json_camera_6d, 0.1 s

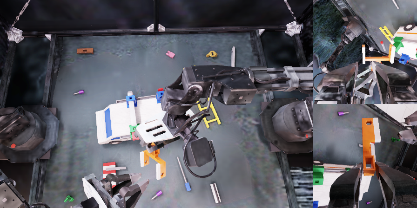R -6 106 556, -29 69 66, -79 22 -58, 16. L -35 175 515, 78 -21 58, -62 -27 73, 25. Camera 822, 1 -34 -94
{"right": {"position": [-0.006, 0.106, 0.556], "rotation": [0.543, 0.687, -0.483, -0.787, 0.216, -0.579], "gripper": 0.016}, "left": {"position": [-0.035, 0.175, 0.515], "rotation": [-0.005, 0.938, 0.346, -0.620, -0.274, 0.735], "gripper": 0.025}}

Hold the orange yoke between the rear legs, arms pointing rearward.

{"right": {"position": [-0.006, 0.106, 0.554], "rotation": [0.546, 0.687, -0.480, -0.783, 0.215, -0.583], "gripper": 0.000}, "left": {"position": [-0.035, 0.175, 0.515], "rotation": [-0.005, 0.938, 0.346, -0.620, -0.275, 0.735], "gripper": 0.024}}
